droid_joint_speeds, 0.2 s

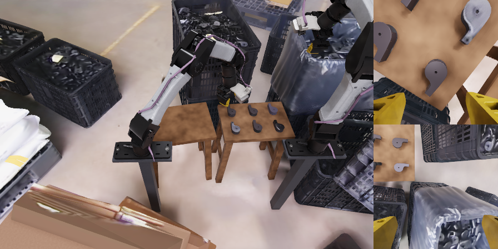R joints -6 87 91 -74 -16 -103, 330 -303 780, 36 23 -90, 91 12 40, 88. L joints -46 144 109 -54 15 98, 301 -58 488, -17 -19 -97, -60 80 -6, 62. Camera -521 161 1332, 63 -1 -78, -2 -100 0

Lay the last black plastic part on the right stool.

[0.00, 0.00, 0.00, 0.00, 0.00, 0.00, 0.06, 0.20, -0.24, -0.30, 0.17, 0.49, -0.30, 0.35]
